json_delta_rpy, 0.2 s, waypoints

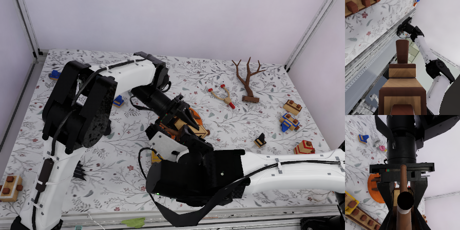R 216 68 205, 96 -1 -28, 23 -50 84, 27. L 241 37 179, -60 -76 -26, 25 -48 84, 31. Camera -122 206 699, 62 -18 -77, -10 -98 15

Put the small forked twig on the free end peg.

{"right": {"position": {"x": 12.2, "y": -21.4, "z": -25.1}, "rotation": {"roll": -7.8, "pitch": -0.3, "yaw": -0.6}, "grip": 0.16}, "left": {"position": {"x": -8.4, "y": 1.9, "z": 19.3}, "rotation": {"roll": -1.2, "pitch": 1.9, "yaw": -0.1}, "grip": 0.19}}
